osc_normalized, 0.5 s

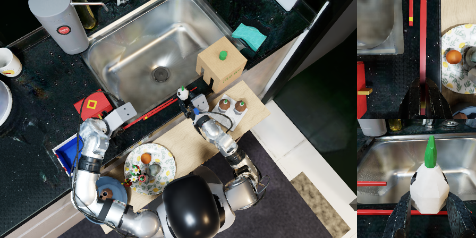R 380 -106 76, 96 24 -13, 25 -97 0, 38. L 323 135 106, 14 -39 -91, -97 -25 -4, 6. Camera 4 45 1070, 29 -10 -95, -33 -95 0

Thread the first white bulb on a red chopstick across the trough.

[0.000, 0.000, 0.000, 0.000, 0.000, 0.000, 1.00, -0.003, -0.001, -0.002, 0.000, 0.000, 0.000, 1.00]
